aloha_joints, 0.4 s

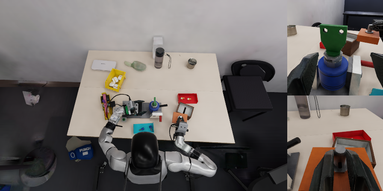R joints 24 -74 6 -53 56 -12 -59, 247 -238 147, 96 -23 -17, -23 -97 0, 16. L joints -55 43 -35 15 -56 2 -53, 329 -5 162, 16 -99 1, -99 -16 2, 70. Camera 2 0 1058, 41 0 -91, -4 -100 -2
[-0.963, 0.759, -0.609, 0.267, -0.971, 0.043, -0.932, 0.85, 0.411, -1.299, 0.112, -0.933, 0.981, -0.202, -1.035, 0.19]

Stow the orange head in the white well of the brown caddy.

[-0.963, 0.759, -0.609, 0.267, -0.971, 0.043, -0.932, 0.86, 0.059, -1.325, 0.118, -0.803, 1.354, -0.116, -1.118, 0.01]
